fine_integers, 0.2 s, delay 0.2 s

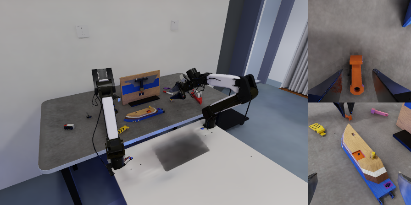R 211 -146 172, 43 76 -49, 87 -49 0, 87. L 362 211 27, 3 -13 -99, -97 -26 1, 34. Camera -577 430 666, 75 -43 -49, -50 -87 0
21052,-14603,17154,-20233,-11776,-11924,8738,36242,21110,2659,24199,-18554,1544,3354

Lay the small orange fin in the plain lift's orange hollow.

21054,-14600,17146,-20241,-11778,-11926,8820,36454,20851,1822,24295,-18510,1720,3334
